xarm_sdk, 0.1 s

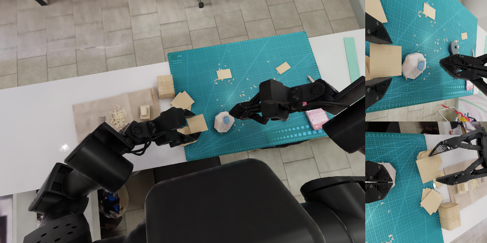R 268 -173 120, 12 57 -81, 98 -20 0, 0. L 256 -37 94, 11 -72 -68, -99 -14 -1, 58. Camera 159 20 719, 18 -3 -98, -17 -99 0
right.set_servo_cartesian([268.0, -172.5, 120.0, -180.0, -35.8, 78.5])
right.set_gripper_position(0)
left.set_servo_cartesian([255.9, -37.1, 94.0, -179.3, -47.1, -82.4])
left.set_gripper_position(481)

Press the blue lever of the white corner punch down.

right.set_servo_cartesian([269.4, -191.0, 131.8, -180.2, -35.9, 78.1])
right.set_gripper_position(5)
left.set_servo_cartesian([232.6, -21.8, 92.8, -179.7, -47.0, -82.4])
left.set_gripper_position(445)
